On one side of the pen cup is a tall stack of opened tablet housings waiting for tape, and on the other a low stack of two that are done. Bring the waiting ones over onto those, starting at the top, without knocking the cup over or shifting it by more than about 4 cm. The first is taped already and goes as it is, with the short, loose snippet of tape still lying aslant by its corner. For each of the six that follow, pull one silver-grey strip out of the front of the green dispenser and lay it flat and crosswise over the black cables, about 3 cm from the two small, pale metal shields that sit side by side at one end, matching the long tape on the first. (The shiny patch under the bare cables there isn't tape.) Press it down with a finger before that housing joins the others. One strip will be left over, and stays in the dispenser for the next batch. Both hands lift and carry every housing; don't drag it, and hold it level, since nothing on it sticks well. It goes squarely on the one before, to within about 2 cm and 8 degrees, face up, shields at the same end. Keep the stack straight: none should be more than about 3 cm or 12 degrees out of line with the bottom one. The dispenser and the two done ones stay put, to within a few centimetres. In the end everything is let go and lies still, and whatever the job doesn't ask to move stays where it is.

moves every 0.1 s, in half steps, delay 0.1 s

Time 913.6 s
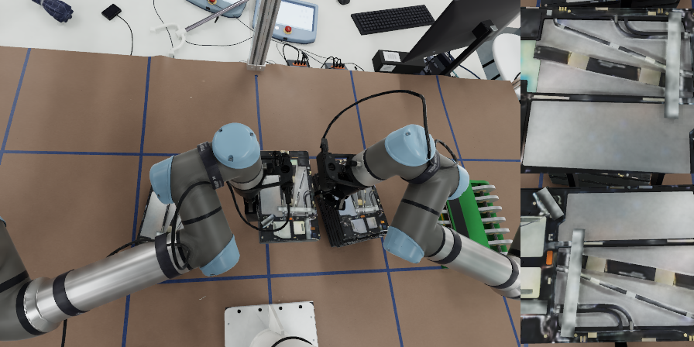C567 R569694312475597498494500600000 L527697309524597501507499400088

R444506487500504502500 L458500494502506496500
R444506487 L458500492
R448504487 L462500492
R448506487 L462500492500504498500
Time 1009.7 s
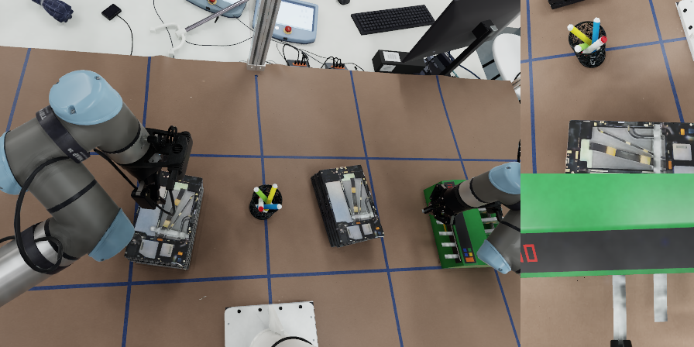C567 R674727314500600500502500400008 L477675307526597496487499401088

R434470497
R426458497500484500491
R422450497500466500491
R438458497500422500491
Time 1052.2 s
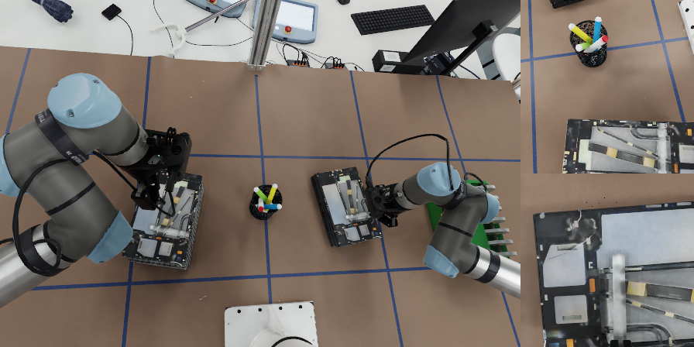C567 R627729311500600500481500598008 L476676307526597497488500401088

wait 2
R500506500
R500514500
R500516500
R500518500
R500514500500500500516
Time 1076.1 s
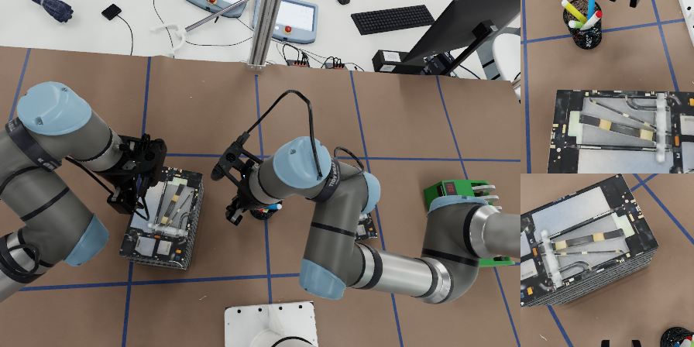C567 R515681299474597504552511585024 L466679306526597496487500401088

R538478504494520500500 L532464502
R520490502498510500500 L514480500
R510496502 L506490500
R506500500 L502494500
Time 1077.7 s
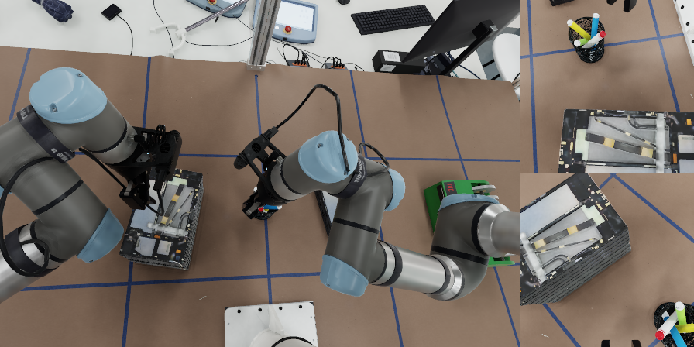C567 R524680301475597504565514575024 L472673306526597496487500401088

R598582533488548496500
R618592537486558496500
R638600540486564496500
R656606540484572494500
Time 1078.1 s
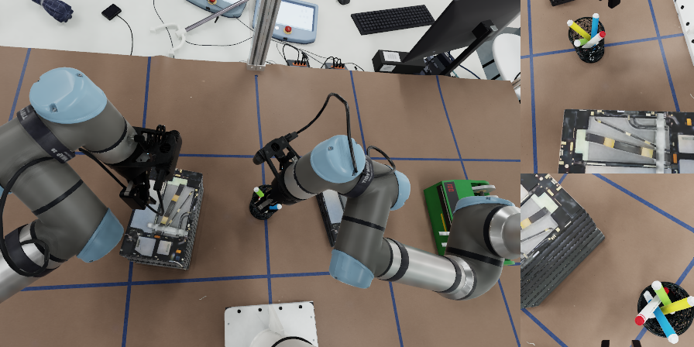C567 R535689304478597503578516561024 L472673306526597496487500401088

R674610540484578494500
R690610536484584494500
R704608534484590494500
R718604528484594494500
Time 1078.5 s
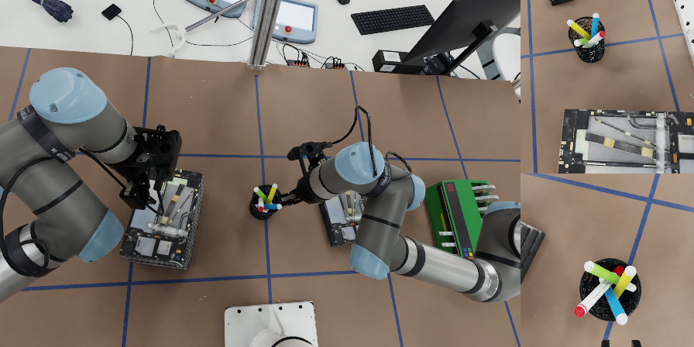C567 R555703309482598503593516532024 L472673306526597496487500401088

R728598522484596494500
R738588517484600494500
R744578509484602494500
R748568501486604492500
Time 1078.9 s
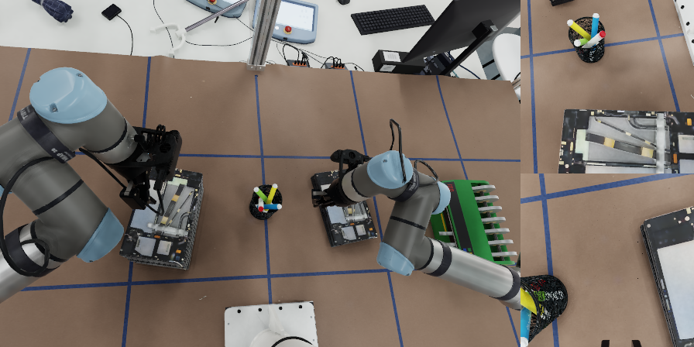C567 R582716312486599503599514492024 L472673306526597496487500401088

R748556493486604492500
R748546485488604492500
R742534477488602494500
R736522471490600494500
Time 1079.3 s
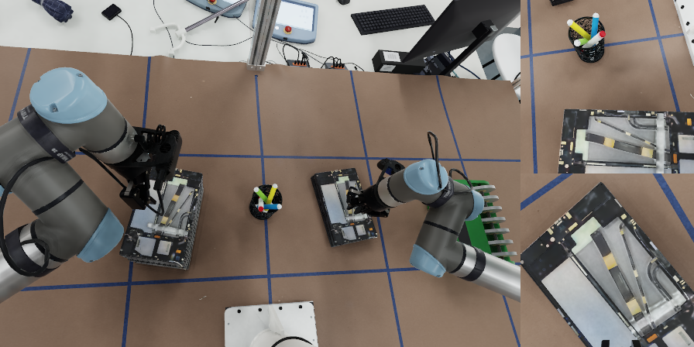C567 R612724312491600502586509450024 L472673306526597496487500401088

R726512464492598494500
R716502458492594494500
R703496454494590494500
R689488452494586494500
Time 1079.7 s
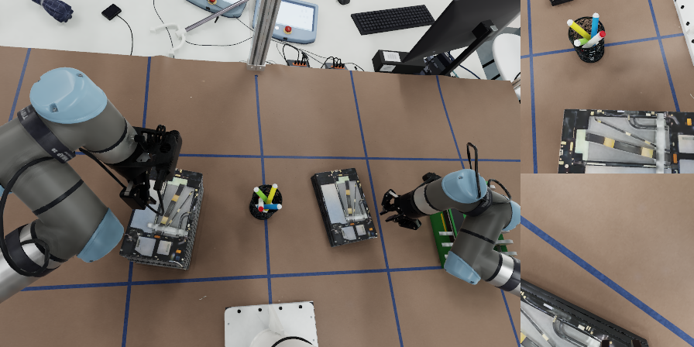C567 R643726307495600501555504417024 L472673306526597496487500401088

R671484450496580494500
R653480452496572494500
R635478453496566494500
R614478457498556496500
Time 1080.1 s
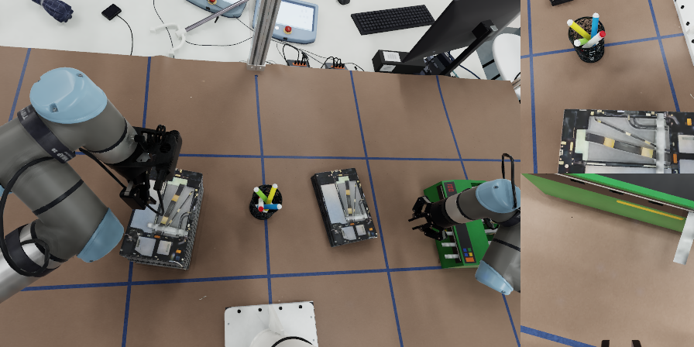C567 R664725301498600501526501403024 L472673306526597496487500401088

R594480463498548496500
R574482471498538498500
R552486479500528498500
R532490486500518500500
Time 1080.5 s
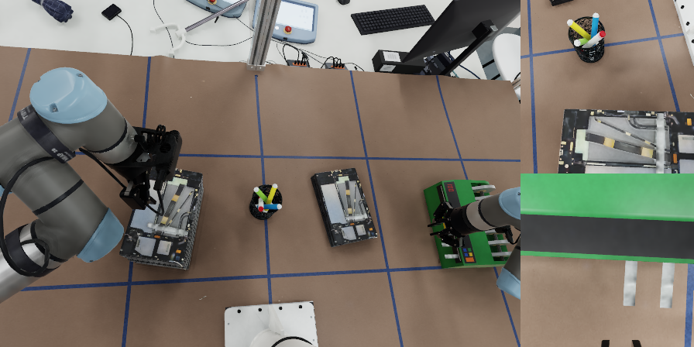C567 R674723297500600500509500400024 L472673306526597496487500401088

R516492492500510500500
R508496496
R502496498
hold
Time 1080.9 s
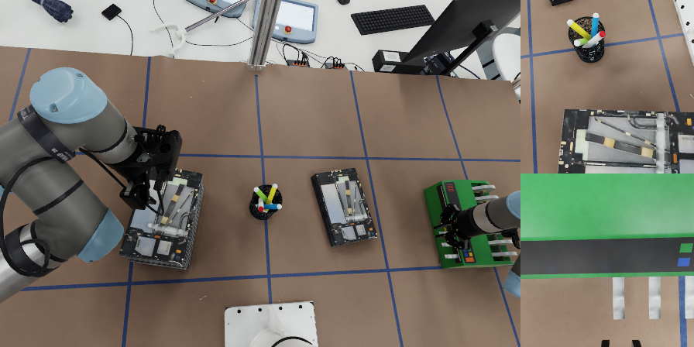C567 R677722296500600500503500400024 L472673306526597496487500401088

hold
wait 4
R510508502
R520514500
R522516500
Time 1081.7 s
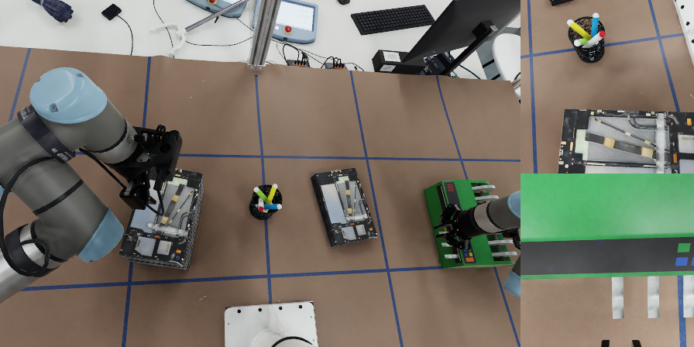C567 R677722296500600500503500400024 L472673306526597496487500401088

R532522500
R536522500
R534520500
R538520500
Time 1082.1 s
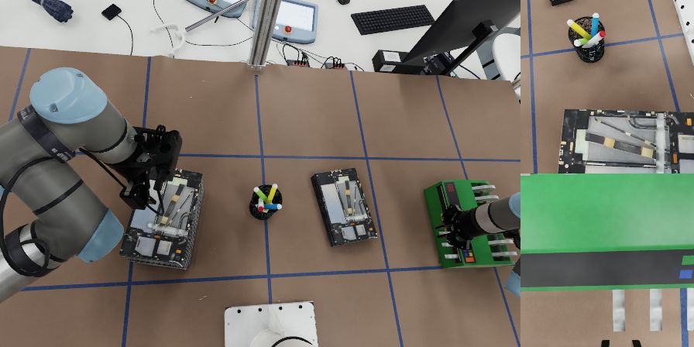C567 R681724296500600500503500400024 L472673306526597496487500401088

R540520500
R536518500
R530514500
R524510500
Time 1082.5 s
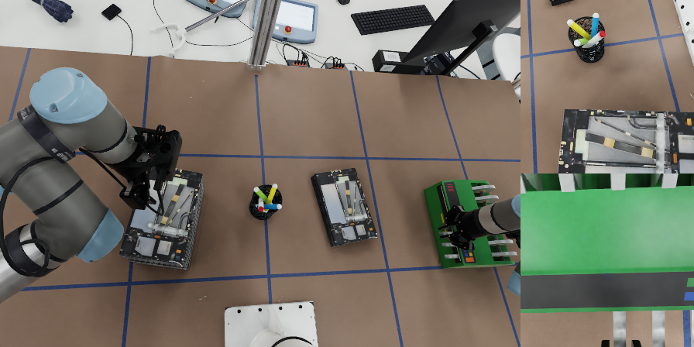C567 R684726296500600500503500400024 L472673306526597496487500401088

R518506500500502500475
R512504498500502500475
R508504498500502500475
R506504498
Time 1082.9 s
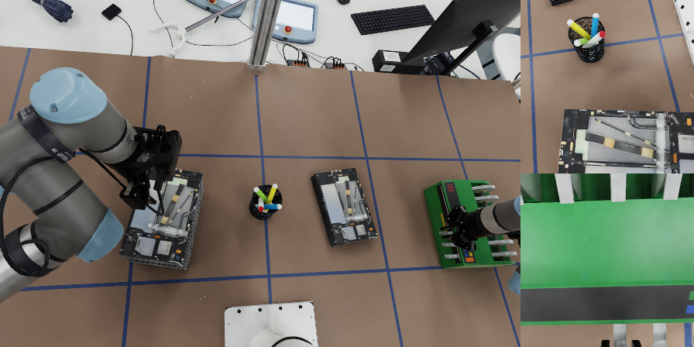C567 R686726296499600500502500400017 L472673306526597496487500401088

R492504500500500498490
R480502500500500498491
R470502500500500498491
R458500500
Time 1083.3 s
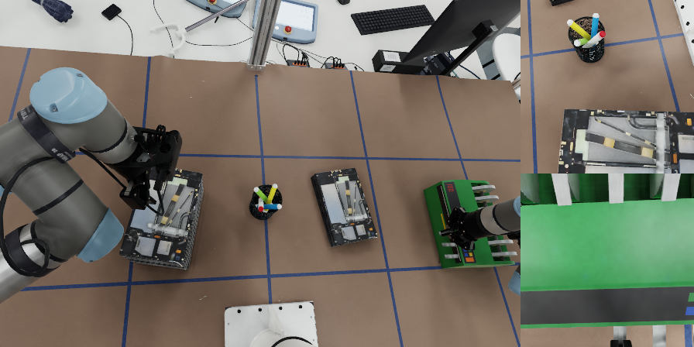C567 R686727296500600500502500400008 L472673306526597496487500401088

R452500499
R448500499
R446500497
R446500497
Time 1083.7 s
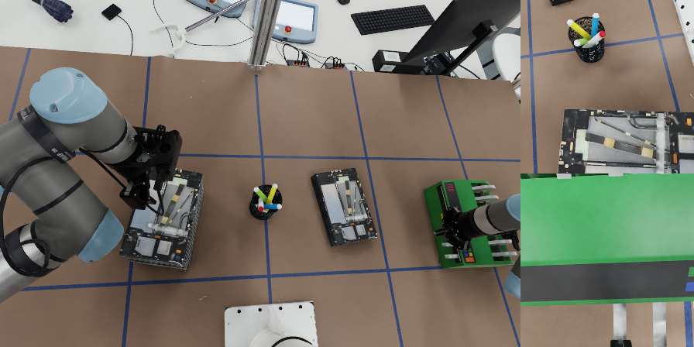C567 R681727296500600500502500400008 L472673306526597496487500401088

R446500497
R446500499
R450500499
R442486501
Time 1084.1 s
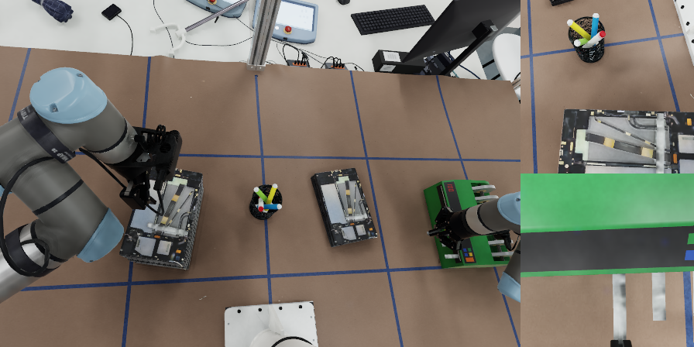C567 R675727296500600500502500400008 L472673306526597496487500401088

R436472505
R428460507500482500491
R424450511500466500491
R440460507500420500491
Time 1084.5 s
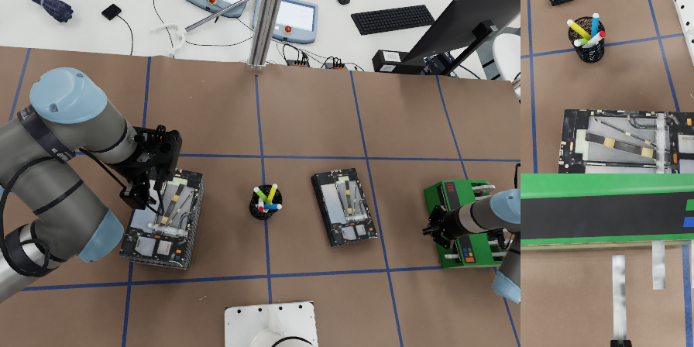C567 R667723296500600500505500400008 L472673306526597496487500401088

R458470506500382500491
R476482504500348500491
R486490504500328500491
R492496502500318500491
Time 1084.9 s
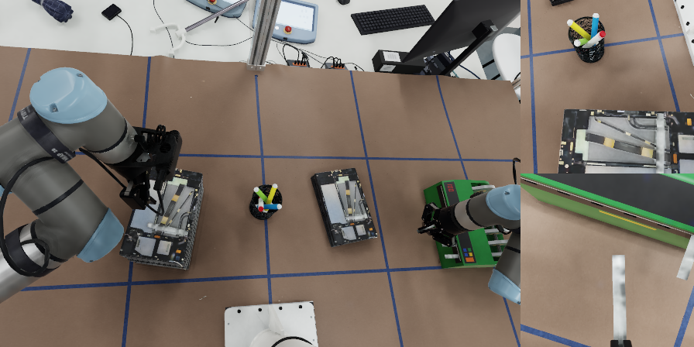C567 R662720297500600500545500411008 L472673306526597496487500401088

R494498502500312500491
R496498502500306500491
R496498502500302500491
R496498502500296500491
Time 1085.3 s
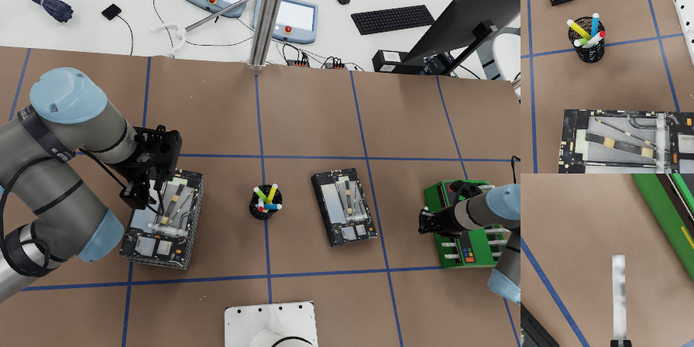C567 R662720297500600500592500462008 L472673306526597496487500401088

R496498502500292500491
R498500502500332500491
R498500502500374500491
R498500502500414500491
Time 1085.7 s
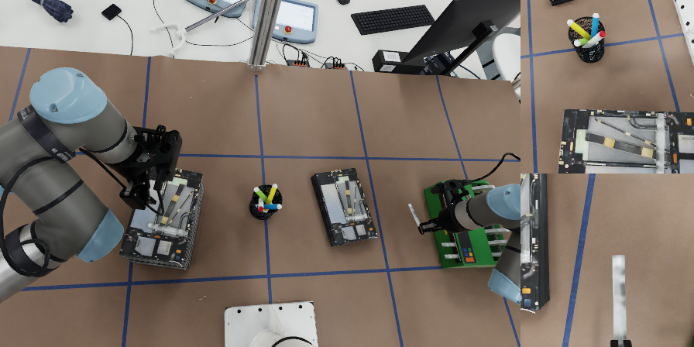C567 R662720297500600500592500538008 L472673306526597496487500401088

R498500500500452500491
R498500500500476500491
R498500500500490500491
hold
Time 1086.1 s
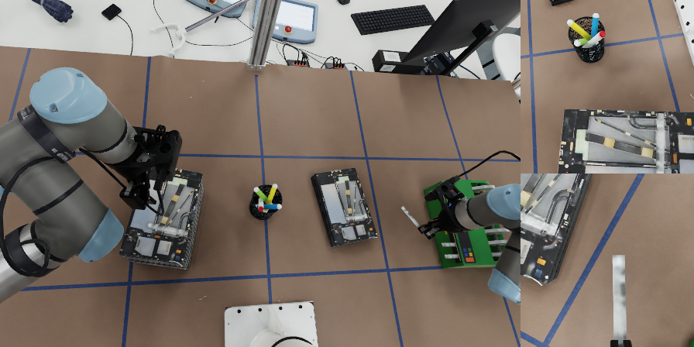C567 R662720297500600500583500555008 L472673306526597496487500401088

hold
hold
hold
hold
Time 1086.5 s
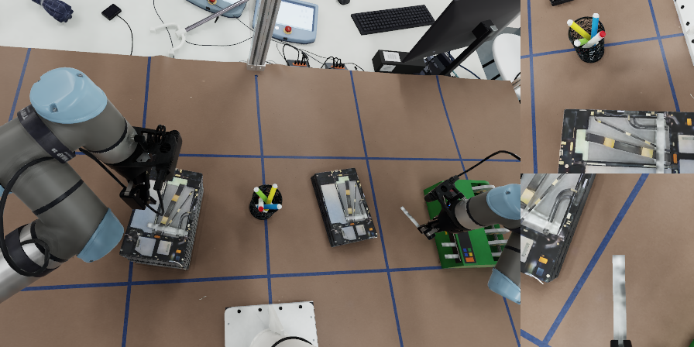C567 R662720297500600500582500557008 L472673306526597496487500401088

hold
R498502502500498500491
R490508506500488500491
R480514512500476500491
R466524520500460500491
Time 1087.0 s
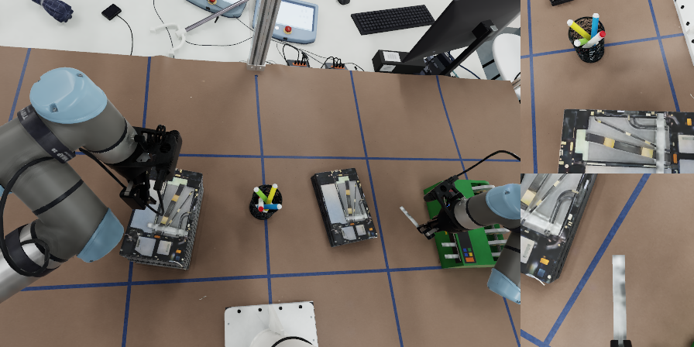C567 R661720297500600500582500558008 L472673306526597496487500401088

R452532527500446500491
R438538535500432500491
R426544541500422500491
R414546543500412500491
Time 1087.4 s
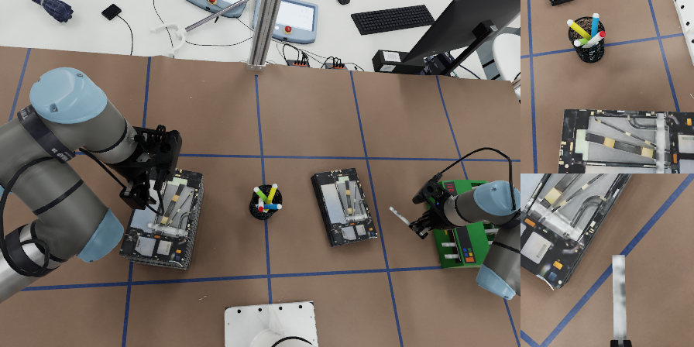C567 R655723300500600500568500573008 L472673306526597496487500401088

R406546545500406500491
R400544545500404498491
R398540543500404498491
R398536541500408498491
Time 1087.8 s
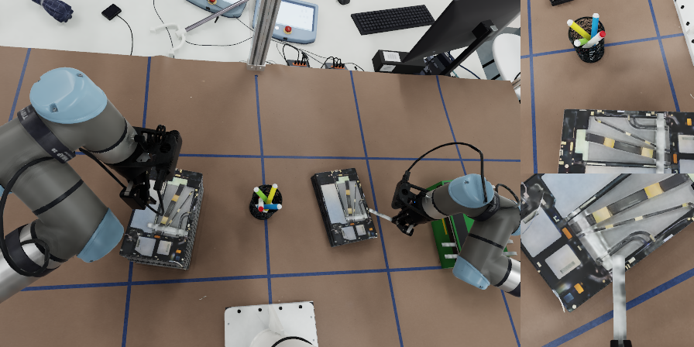C567 R644728306500600500536500593008 L472673306526597496487500401088

R404532537500416500491
R414526531500426500491
R428520525500438500491
R448514517500454500491
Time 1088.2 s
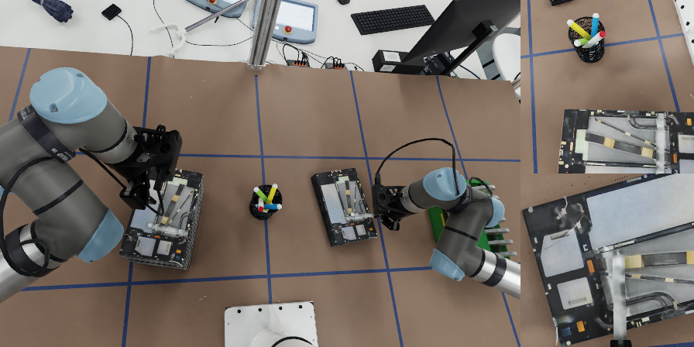C567 R632732310500600500501500600008 L472673306526597496487500401088

R466510512500470500491
R482506506500484500491
R492504504500492500491
R498504502
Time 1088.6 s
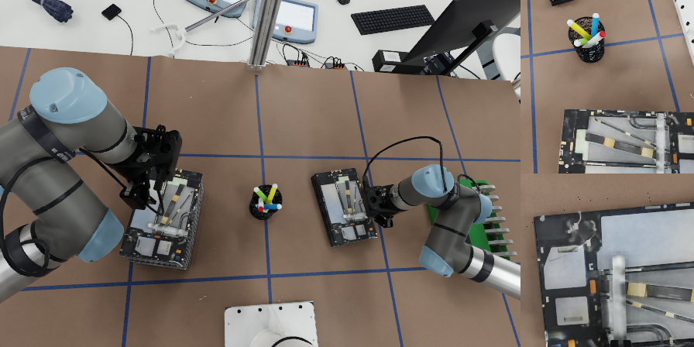C567 R627733312500600500486500599008 L472673306526597496487500401088

hold
hold
hold
R500508500
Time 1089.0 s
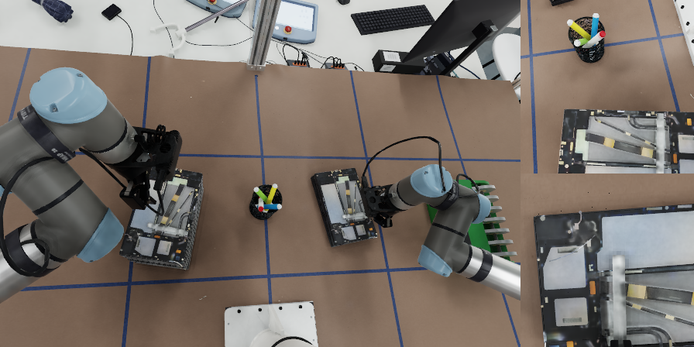C567 R627734312500600500485500599008 L472673306526597496487500401088

R500514500
R500516500
R500518500
R500514500500500500516
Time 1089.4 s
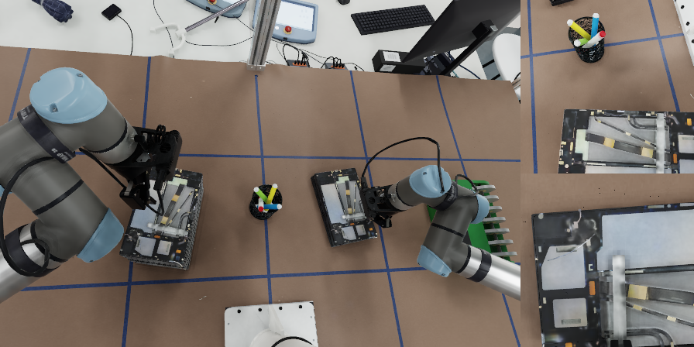C567 R627735312500600500485500599008 L472673306526597496487500401088

R500510498500500500516
R500506498500500500516
R500502498500500500516
R498496500500500500507
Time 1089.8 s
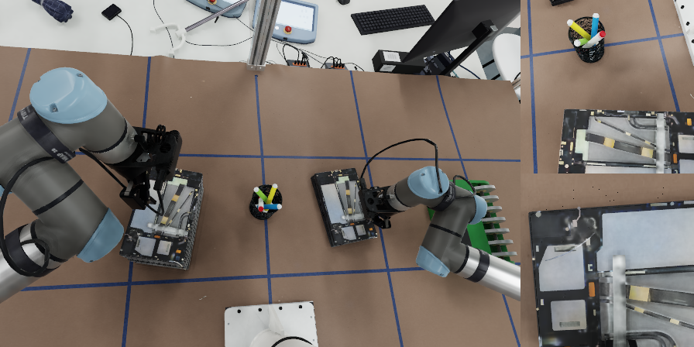C567 R627737312500600500484500599021 L472673306526597496487500401088

R496492502
R490494504
R482494506
R476494508
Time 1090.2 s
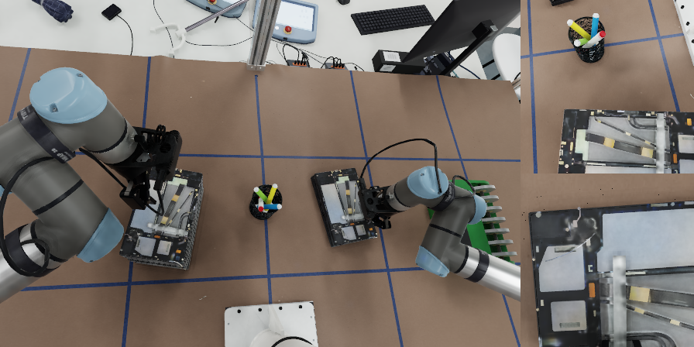C567 R627737312500600500484500599024 L472673306526597496487500401088

R472496510
R472500512
R470500512
R470500512
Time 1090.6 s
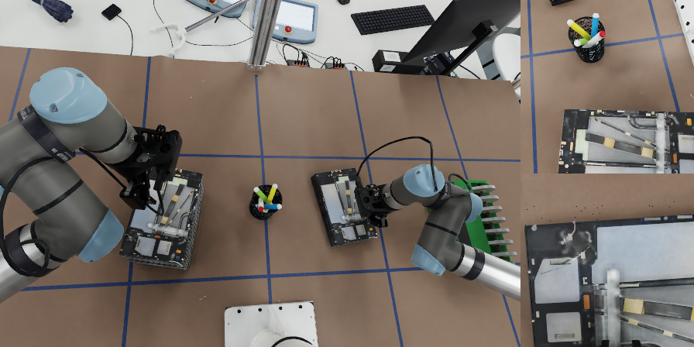C567 R623736313500600500484500599024 L472673306526597496487500401088

R470500512
R474500510
R482502506
R488502504
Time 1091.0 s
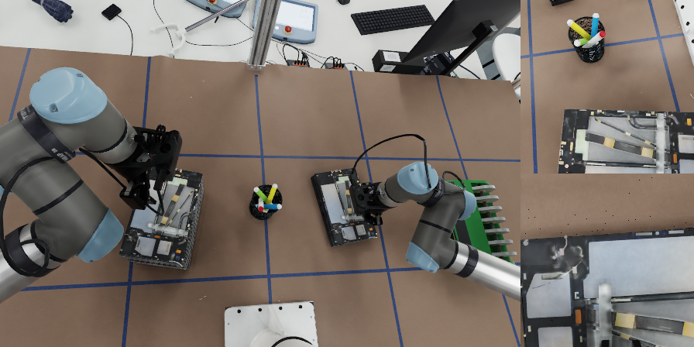C567 R619736315500600500484500599024 L472673306526597496487500401088

R494502502
hold
R498502500
hold
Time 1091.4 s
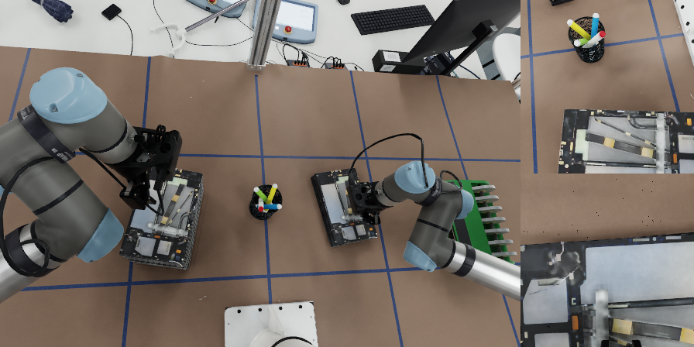C567 R619737315500600500484500599024 L472673306526597496487500401088

R500502500
R500502500
R502502500
R500502500
R500502500
R500504500
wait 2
R500500500
hold
R500498500
R502496500
R502494498
R502492498
R504492498
R504492498
R510484504
R514476508
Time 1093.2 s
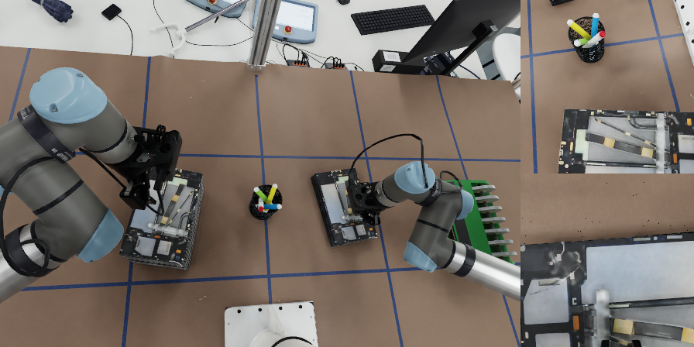C567 R619737315500600500484500599024 L472673306526597496487500401088

R542452528498498514500
R568432545494494530500
R591416561492492544500
R607406571491490554500
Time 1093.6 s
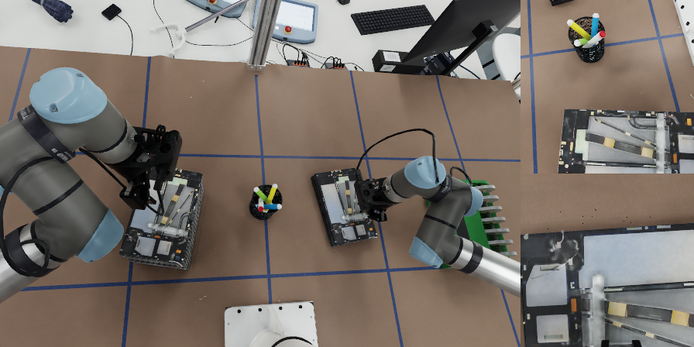C567 R623732317495600499484500599024 L472673306526597496487500401088

R587426555494490542500
R564446539496494530500
R538468520498496516500
R520482510500498508500
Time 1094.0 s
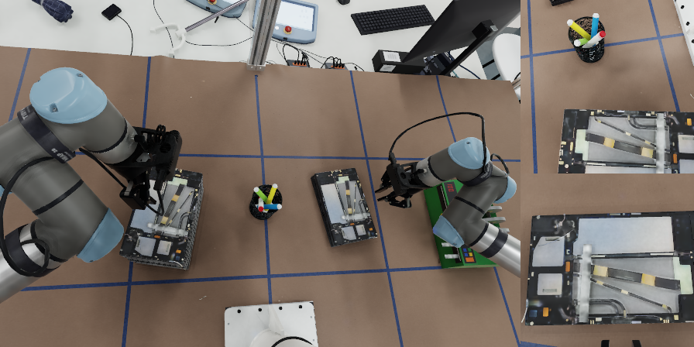C567 R633723324477597495480500598024 L472673306526597496487500401088

R512490506
R506494504
R504498502
hold
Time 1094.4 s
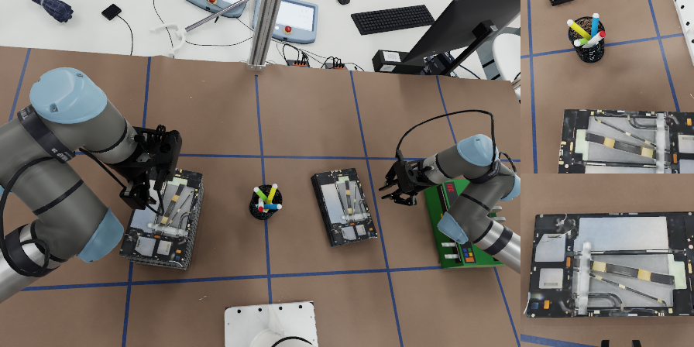C567 R635722325475597495479500598024 L472673306526597496487500401088

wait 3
L510508508
L542530530500496502500
L593564559500492504500
L659598586500486506500
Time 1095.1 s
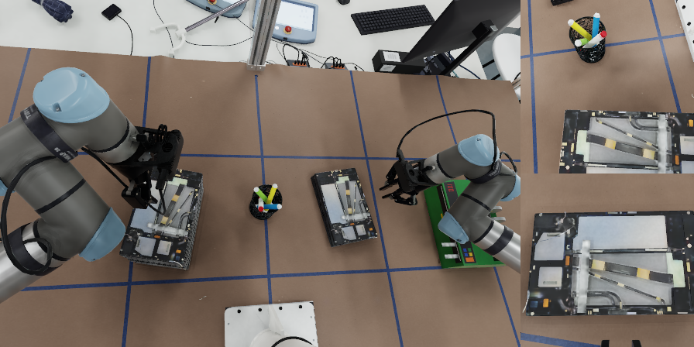C567 R635722325475597495480499598024 L474674308525597496488500401088

L731628603500480506500
L699606582500482506500
L755616577502478504500
L695584550502484502500
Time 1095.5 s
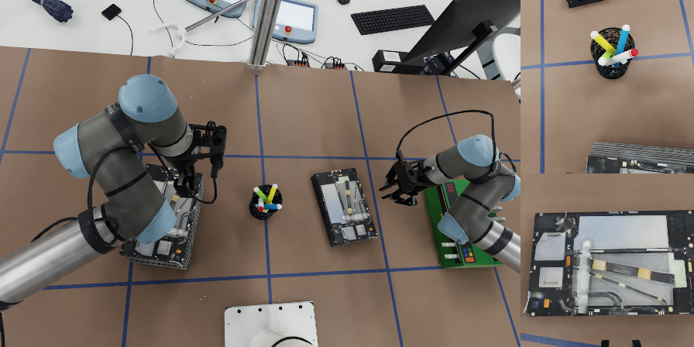C567 R635722325475597495480500598024 L498689320523597498496499400088

L758594541502480502500
L700568526502486500500
L764576513502480500500
L706554504500484498500
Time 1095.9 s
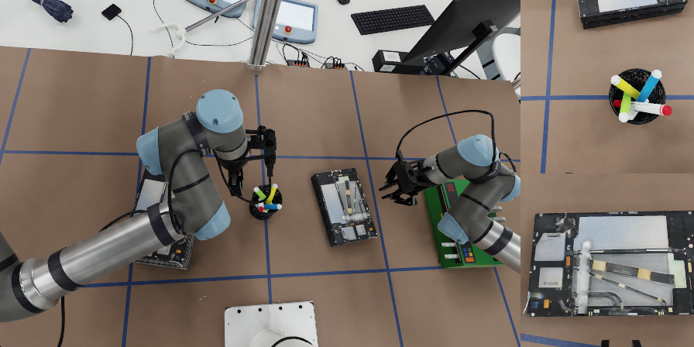C567 R635722325475597495480500598024 L522698324522598500502500400088

L764556487500480496500
L704540484500484496500
L746536467500482496500
L763528451500480494500
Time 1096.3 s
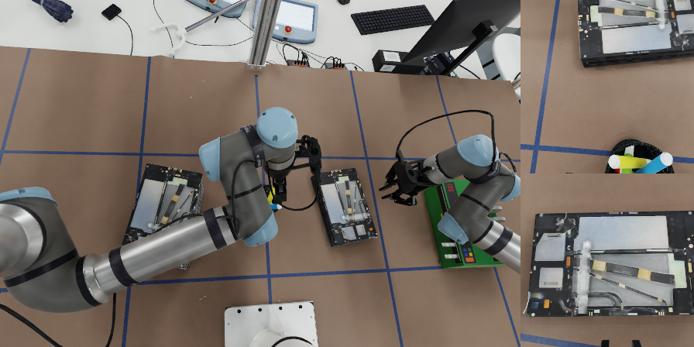C567 R635722325475597495480500598024 L553706324523597502511500401088

L712518456500484496500
L703510450500484496500
L656504458500488496500
L608500469500492496500
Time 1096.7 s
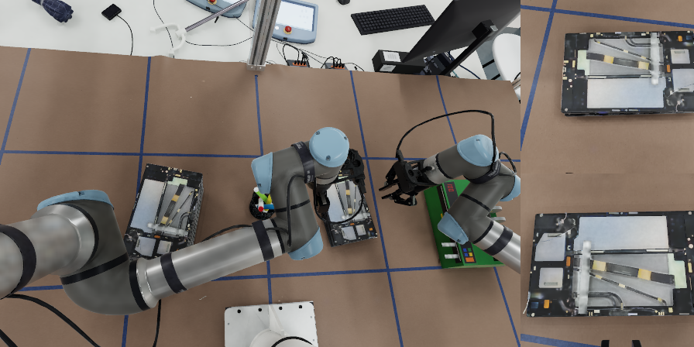C567 R635722325475597495480500598024 L579708318524597504518500402088

L568500479500494498500
L538498488
L520500494
L512500496
